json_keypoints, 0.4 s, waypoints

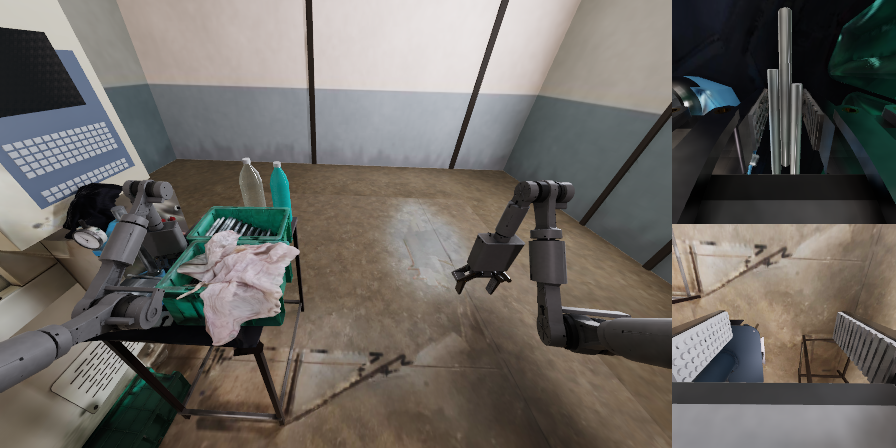R 496 -415 89, -1 -1 -100, 1 -100 1, 81. L 609 515 37, 9 3 -100, 31 -95 0, 29. Base. Camera 57 1 629, 82 -1 -57, 0 -100 2
{"right": {"points": [497.6, -413.8, 209.4, 495.5, -364.3, 89.1, 496.4, -464.9, 89.7]}, "left": {"points": [598.4, 512.1, 156.6, 616.4, 491.9, 37.2, 601.3, 538.8, 37.1]}, "base": [0.0, 0.0, 0.000]}

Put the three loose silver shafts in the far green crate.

{"left": {"points": [584.9, 498.3, 276.8, 600.7, 488.9, 156.4, 587.5, 528.2, 158.8]}, "base": [0.0, 0.0, 0.001]}
